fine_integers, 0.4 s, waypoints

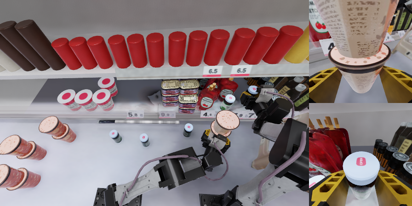R 481 -414 114, 98 1 -19, 1 -100 -1, 44. L 309 -254 -19, 89 -46 -5, -46 -89 -2, 76. Camera 26 9 700, 56 10 -82, 5 -100 -8
48133,-41447,11399,-24122,-47,-19944,4374,30865,-25359,-1947,20148,-5105,19163,7598

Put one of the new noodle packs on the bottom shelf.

38751,-41658,12102,-24224,195,-19908,3790,28758,-13558,7970,20564,-4383,19621,7053
